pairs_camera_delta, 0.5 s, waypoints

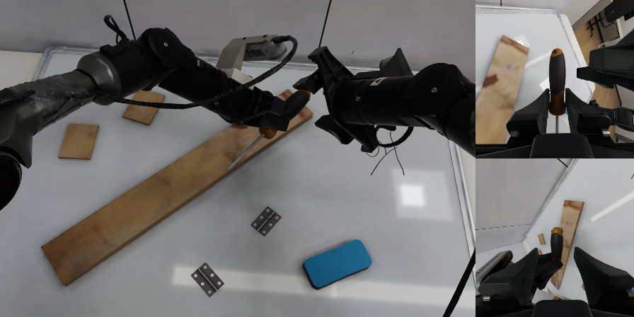R 116 -85 620, -45 -11 89, 54 75 37, 63. L 58 -59 648, 74 31 60, 59 13 -80, 26. Camera 704, 0 -49 -87

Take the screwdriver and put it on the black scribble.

R: position x=-15 y=+1 z=+25 rotation rx=+1.1 ry=+1.2 rz=+0.6 grip=-1 | L: position x=-1 y=-1 z=-1 rotation rx=+0.2 ry=+0.1 rz=+0.0 grip=-26
